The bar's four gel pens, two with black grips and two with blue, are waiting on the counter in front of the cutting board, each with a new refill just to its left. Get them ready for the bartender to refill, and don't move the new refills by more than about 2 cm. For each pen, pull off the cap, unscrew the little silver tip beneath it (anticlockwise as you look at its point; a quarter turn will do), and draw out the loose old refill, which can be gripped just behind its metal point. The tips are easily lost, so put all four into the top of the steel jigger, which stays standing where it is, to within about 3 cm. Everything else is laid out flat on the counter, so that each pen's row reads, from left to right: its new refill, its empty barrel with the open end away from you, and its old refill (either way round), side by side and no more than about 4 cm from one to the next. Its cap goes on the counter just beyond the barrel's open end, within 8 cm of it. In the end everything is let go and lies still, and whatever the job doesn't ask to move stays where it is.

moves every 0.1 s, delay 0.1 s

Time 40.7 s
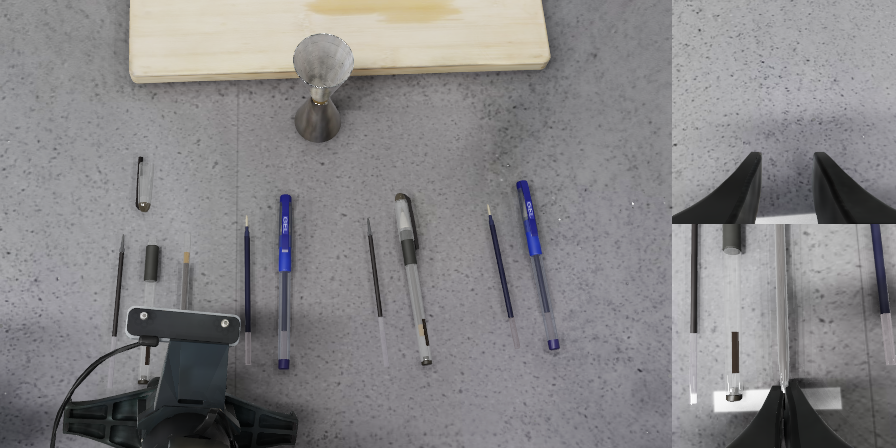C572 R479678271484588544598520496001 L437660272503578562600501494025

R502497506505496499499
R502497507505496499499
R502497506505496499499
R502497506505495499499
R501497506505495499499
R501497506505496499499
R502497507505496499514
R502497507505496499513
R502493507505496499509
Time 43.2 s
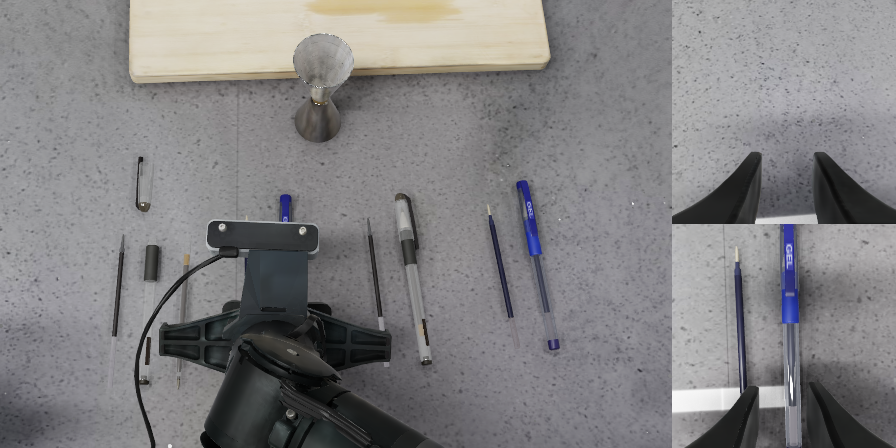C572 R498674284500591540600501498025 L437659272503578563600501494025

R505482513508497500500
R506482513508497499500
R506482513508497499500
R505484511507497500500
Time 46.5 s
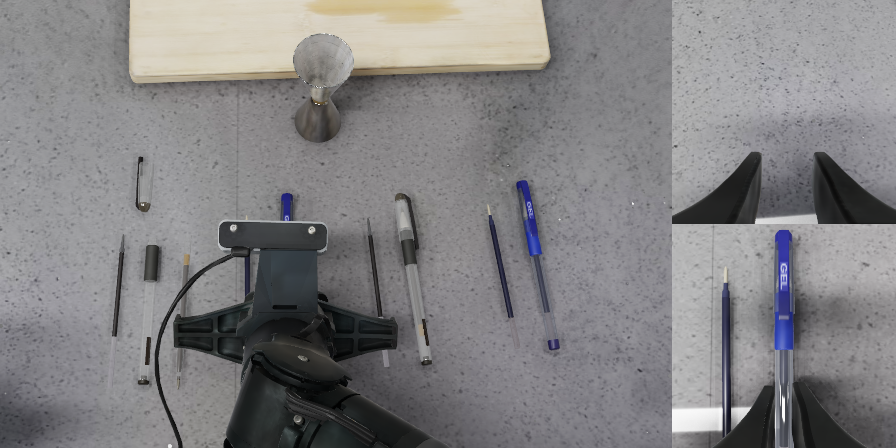C572 R500678288499588548600501500009 L437659272504578563600501493025

R505466497502491498491 L532498501503522506500
R508467494503483497491 L539497502504526507500
R507476494505475496491 L542496502505529508500
R506485494505471495491 L544496502505529508500
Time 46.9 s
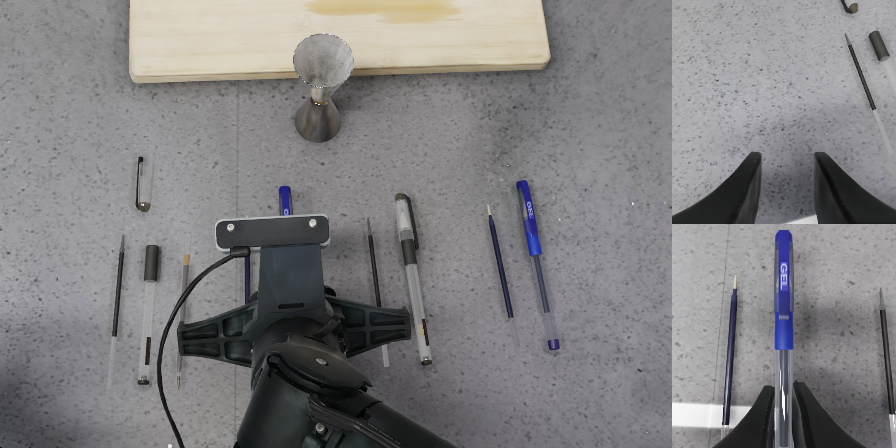C572 R502671286497587549599497511009 L447659272513577563595508471025

R505490495506468496491 L545496501505530508500
R504491495506467496491 L545495500504530508500
R504490495507467497491 L545494500505530507500
R503490495507467498491 L545494500505530507500
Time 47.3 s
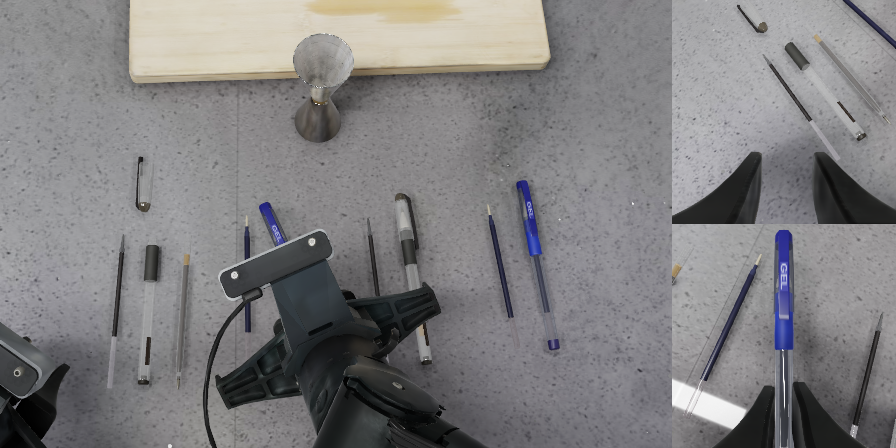C572 R505669284486586549589489544009 L461659272526577558579518441025

R502490495507468498491 L545495499504529507500
R501490495507468499491 L545495498504529507500
R502489495507468499491 L545495498504530507500
R503488495508468499491 L544495497504530507500
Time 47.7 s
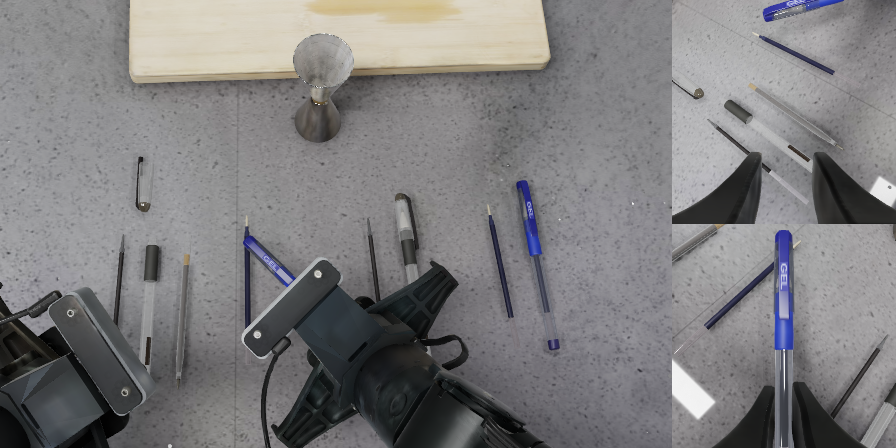C572 R509669281474585546566481573009 L475659273537578550553527419025

R503488495508468499491 L544496495503530507500
R502487496508468499491 L543497493502530507500
R502487496508468499491 L539497493502527507500
R503488495507469499491 L534496493502524506500
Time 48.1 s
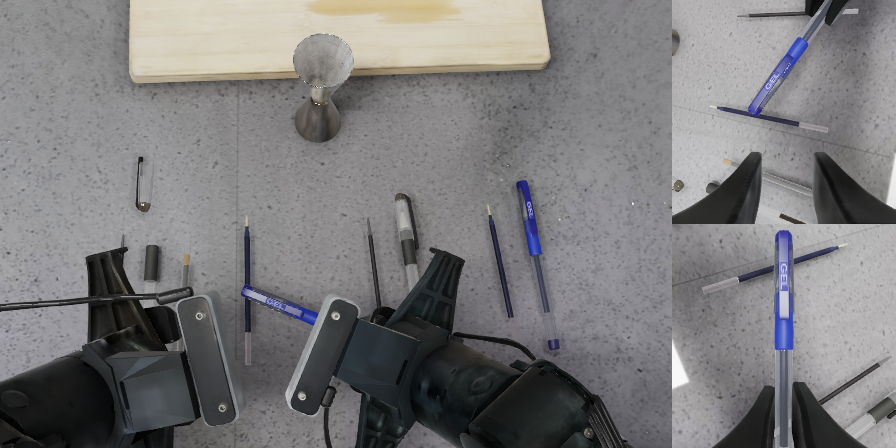C572 R514667278462585537527472592009 L490660274545581538516534407025

R503490494506472499491 L522495492500515503500
R503491494505475499491 L511495490499508501500
R498492497503485502491 L504494489499503499500
R495493499500494504491 L502493489
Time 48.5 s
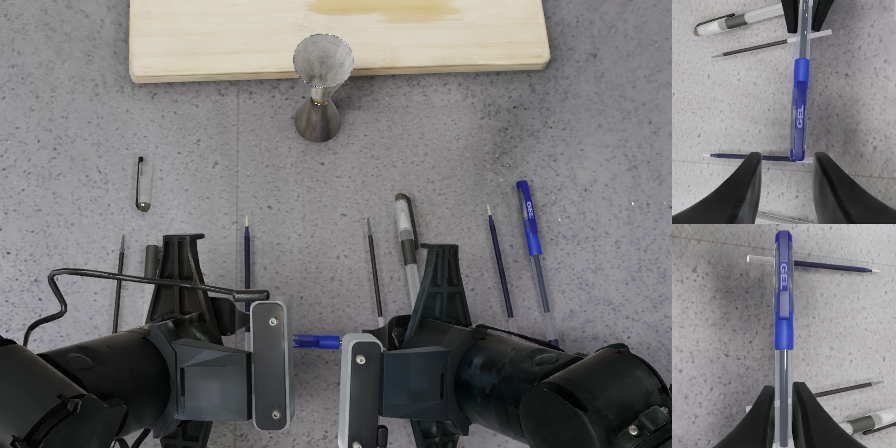C572 R517666276457585530496465594009 L495660274545583533503536407025

R493493500499500506491 L501493490
R492494501498502506491 L501493491
R492494501498502506491 L500493492
R492494501498503506491 L500495494
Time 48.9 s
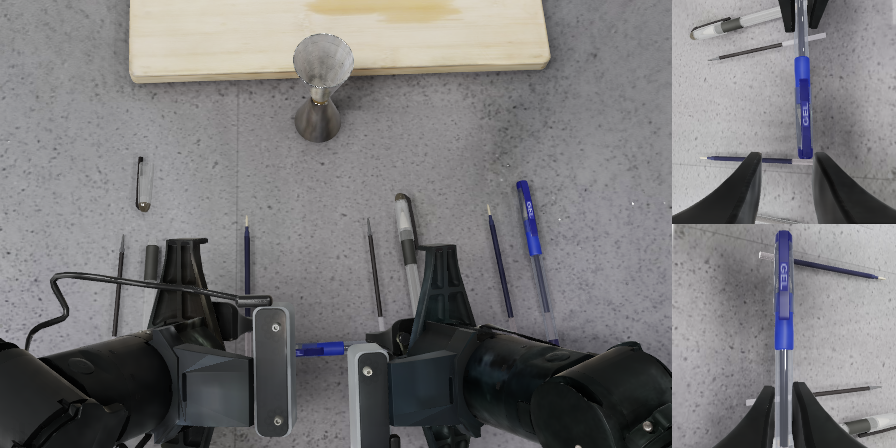C572 R517666275456585529494465593009 L495660273546583532502535407025

R493495501498502505491 L500497496
R495495502499502504491 L500500498
R496496502
R497497502
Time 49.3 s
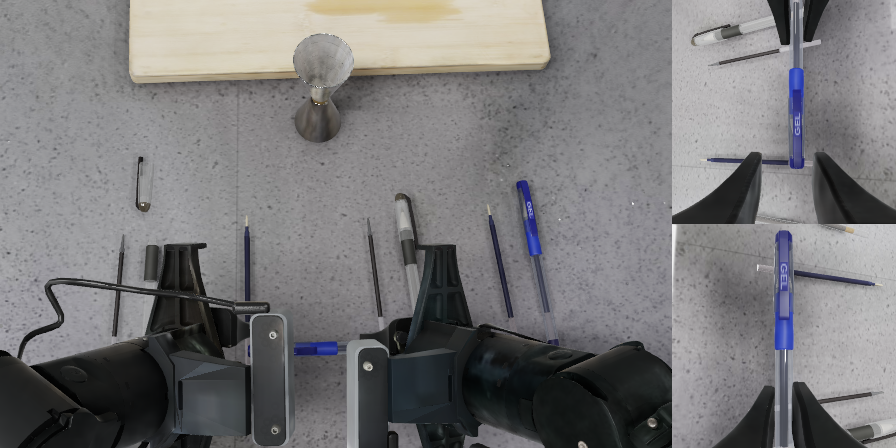C572 R516665275453584528497466594009 L495658272547582532502535407025

R498498502
R499499502
hold
hold
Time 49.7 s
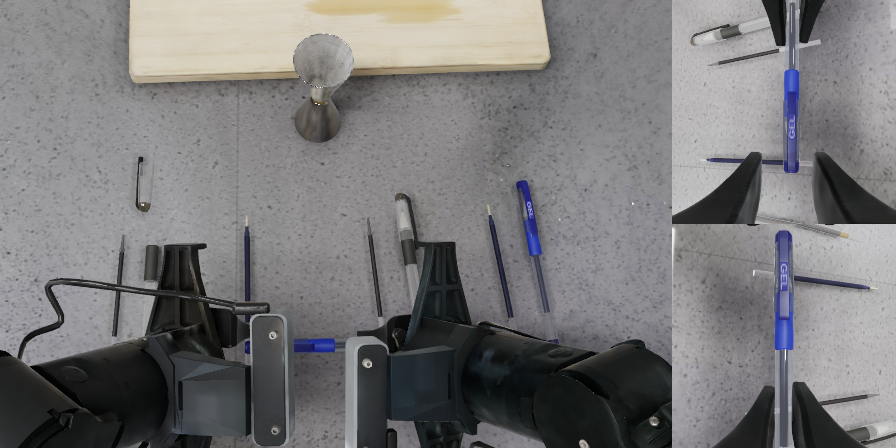C572 R516664275453583529498466594009 L495659272547582532502535406025

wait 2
L503506502
L506512504500500499500
L508516506
L509518507
L507515507
L504512507
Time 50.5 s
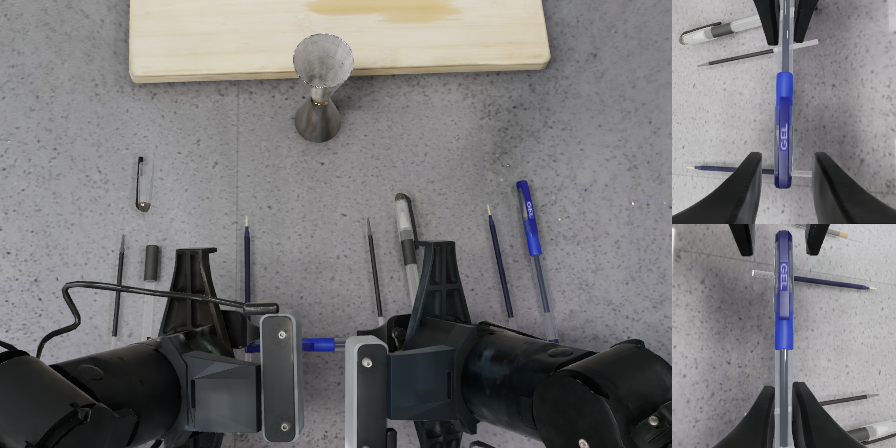C572 R516664276453583529498466594009 L497663273548582531503534406025

L502507505
L501504504
L501502504
L501502504
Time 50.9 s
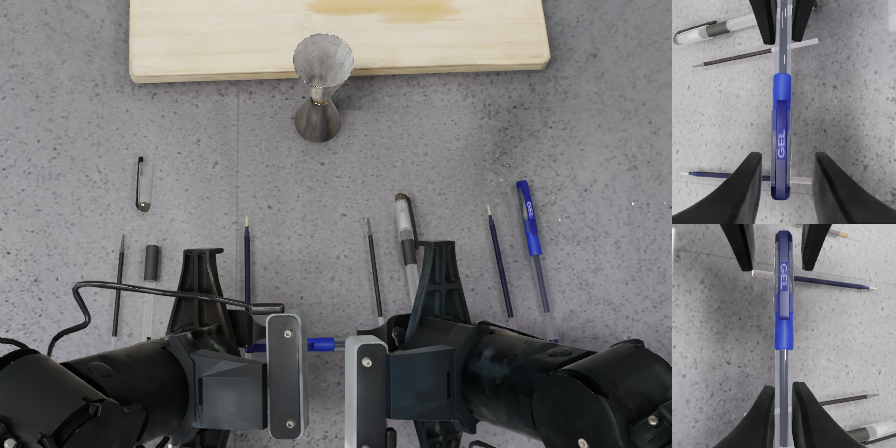C572 R516664276453583529498466594009 L498665273548582531503534406025

L501502504
L500501503
L500500502500501499474
L500500501500500499474
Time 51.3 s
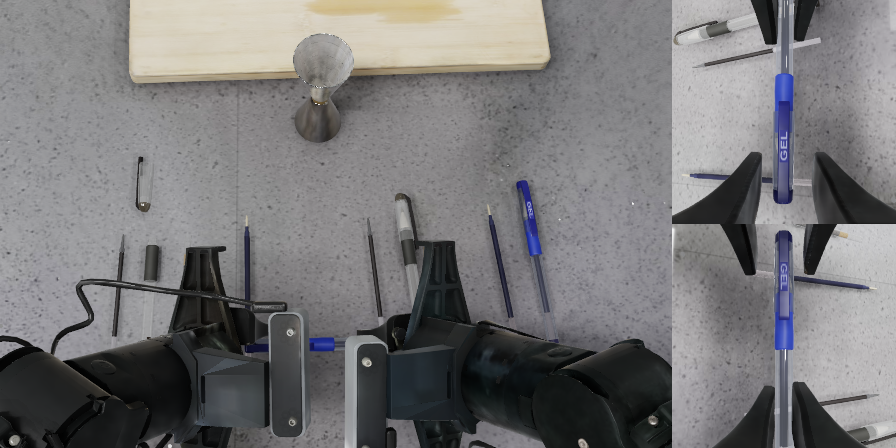C572 R516664276453583529498466594009 L498666274548582532502535406020

L499500501500500500486
L499500501500499500486
L499500501500499500486
hold
hold
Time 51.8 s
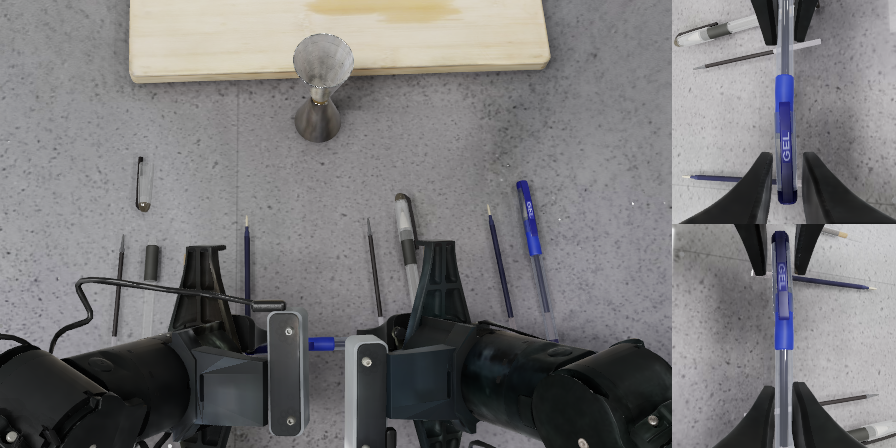C572 R516664276453583529498466594009 L498666274549582531502535406014

hold
hold
R505500499 L494500500
R511500499 L488501500
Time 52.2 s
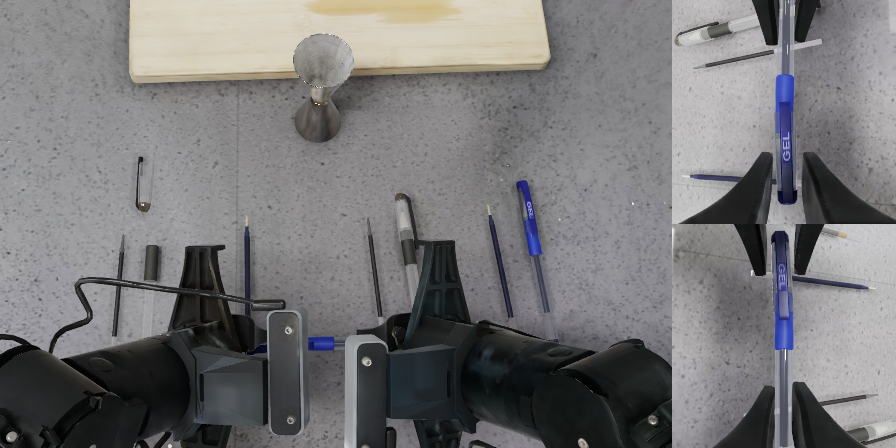C572 R516664276453583529498466594009 L498665274549581532503535406014

R515501499 L484501499
R519502498 L479503498
R519501498507501496491 L477500510
R511498497515500494491 L481494522498502501490
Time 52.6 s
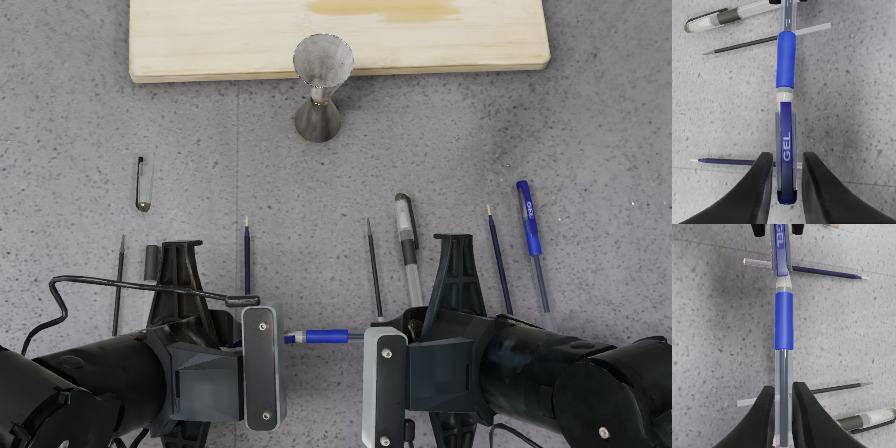C572 R519664277452582530499465594009 L493666276548581533504536407014

R504493497525500496491 L488488536498500499490
R501490498531500499491 L493486546498497498490
R499487496533498505491 L499490536496487496490
R497484496533496510491 L503494523495479494490
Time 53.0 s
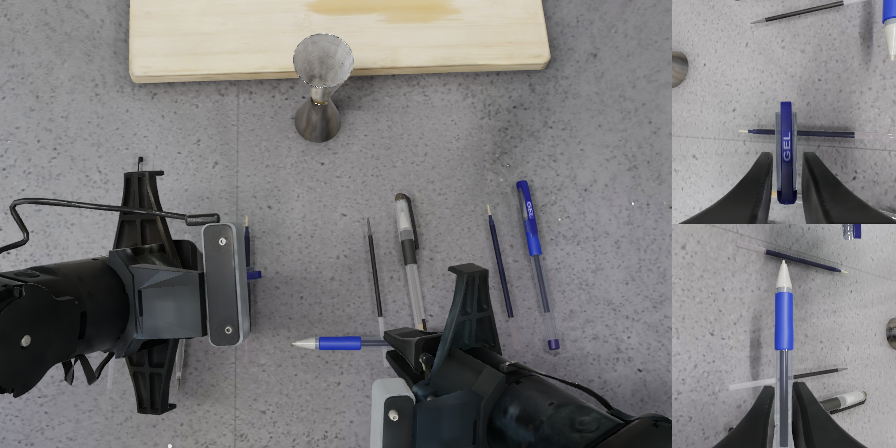C572 R521663275455574550498444583009 L488664289547581535509535407014

R495482494530496515491 L506496515494473493490
R495484497521496513491 L506495510497481495490
R497486500512495509491 L506493506499490497490
R496484498512492513491 L507492508500487496490
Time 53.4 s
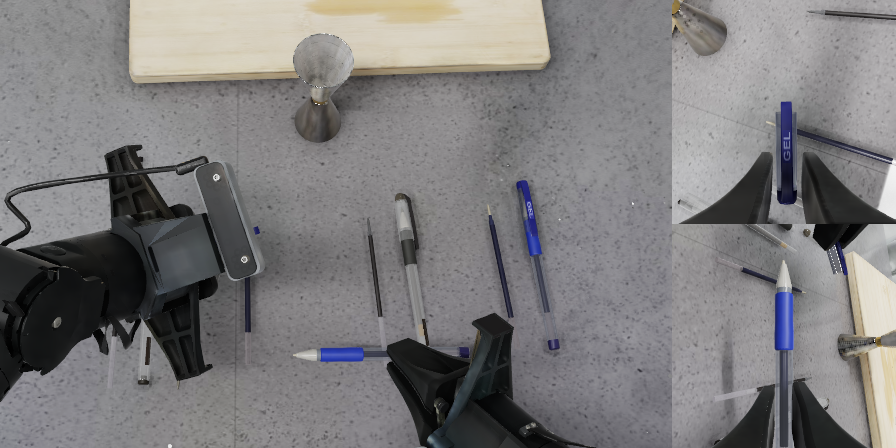C572 R520662273446554565505426567009 L489665294541582541533528410014

R496482494509487520491 L510492513499480495490
R493480488506481527491 L511493517498473494490
R488482481499476525491 L511493519497471493490
R486485477494475521491 L511492519498470493490
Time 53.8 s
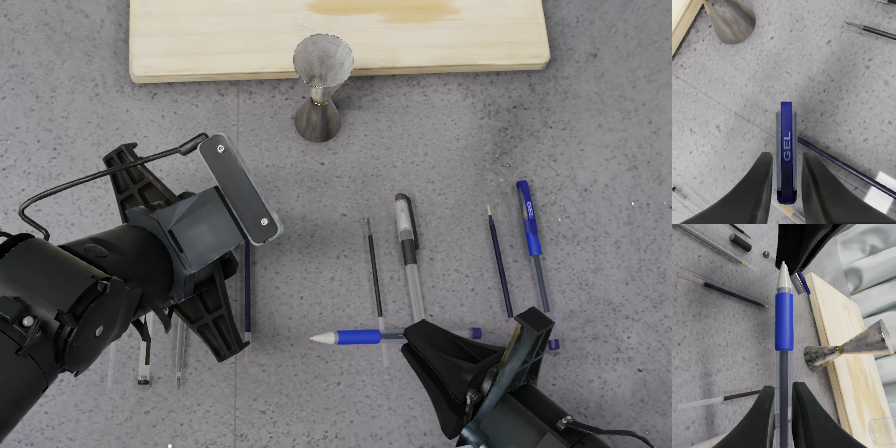C572 R522656275434536565516421560009 L491665298533582546555523420014

R489494483493483512491 L510491519498470493490
R492498490495490506491 L509491518498470494490
R495499496497496503491 L507491518497470495490
R497499499498498502491 L506490517497469495490
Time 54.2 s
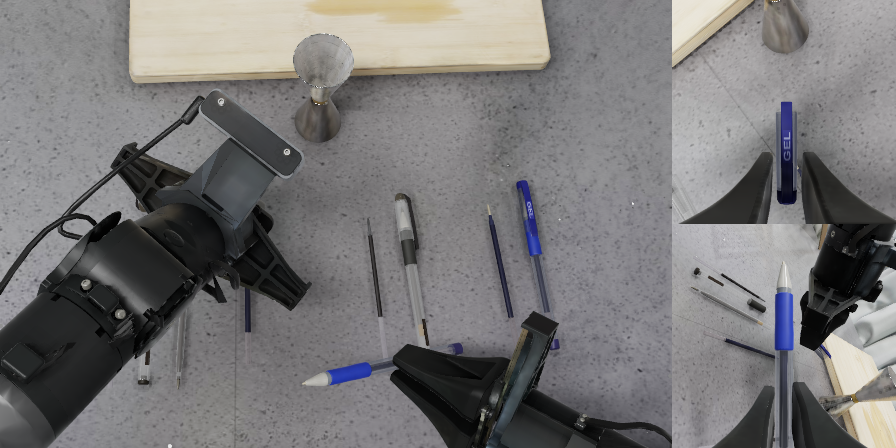C572 R520654270419530551515426566009 L494666305521583552582514444014

R498500500498499502491 L505489516497469496490
R498500500 L503489516498469496490
L501491513498470496490
L499493510498470497490
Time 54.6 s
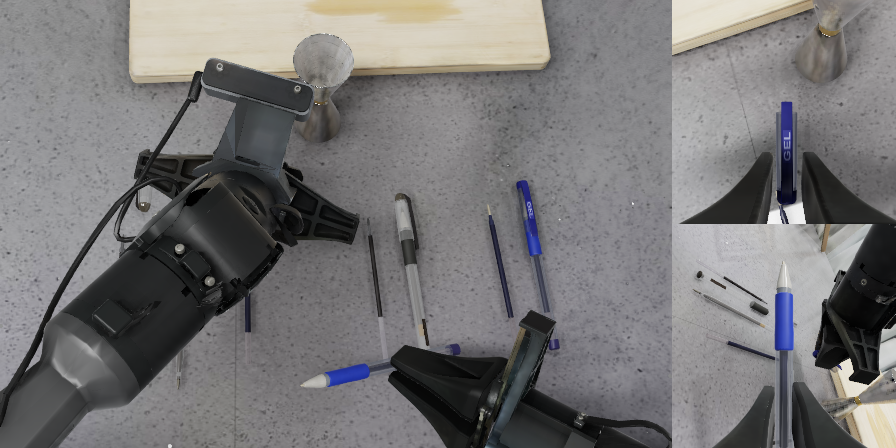C572 R519654270419530550515427567009 L498667312508586551597505477014

L500502510499477499490
L500510510501485500490
L499515507502493502490
L498516504503498503490
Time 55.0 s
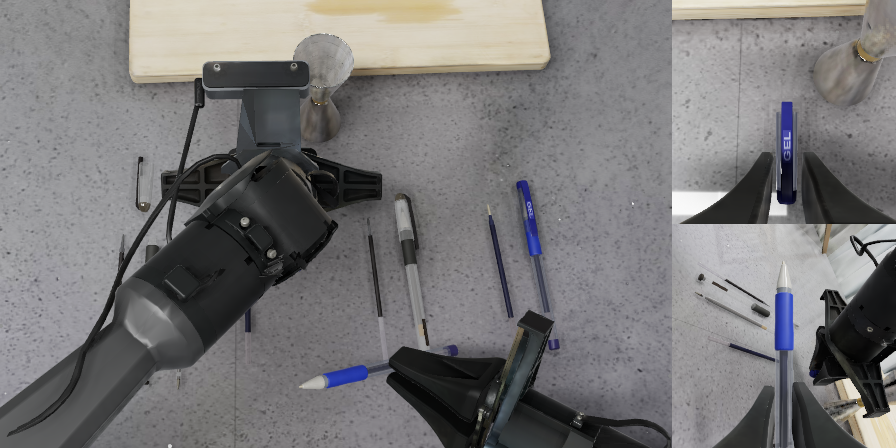C572 R519654270418530549515428568009 L499674315498588547600500503014

L497510502504501503490
L496507501504502503490
L495504499503502504490
L493503497501502505490
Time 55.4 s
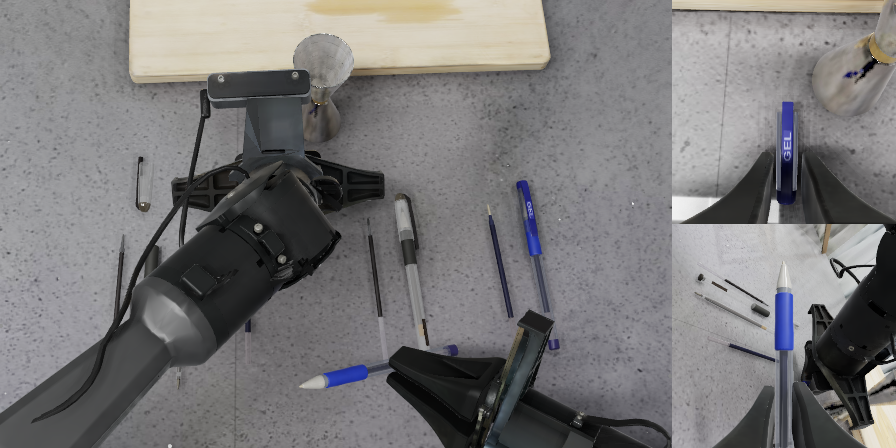C572 R519654270418530550515428568009 L500678317500586550600498505014

L492504496500501506490
L492504495500501506490
L492503495500501506490
L492503495500502506490
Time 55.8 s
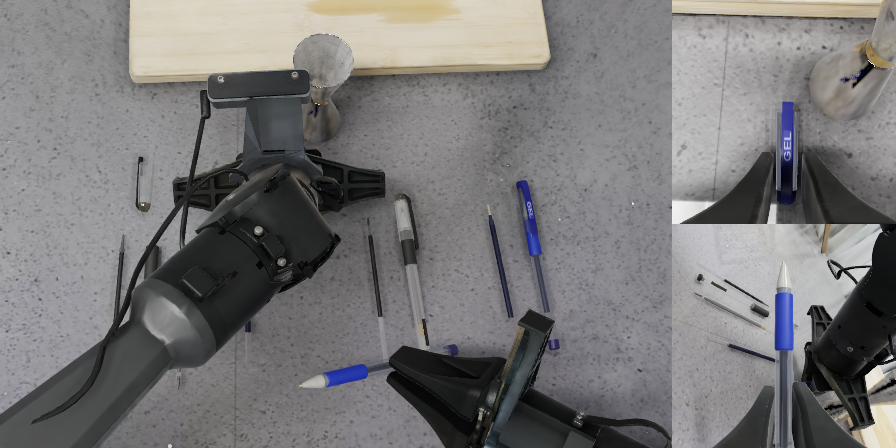C572 R519654270418530550515428568009 L501678318500586551600497505014

L492504495499502506490
L492504495499502506490
L497503495500502506514
L502503496500502506512
L501498496499501506508
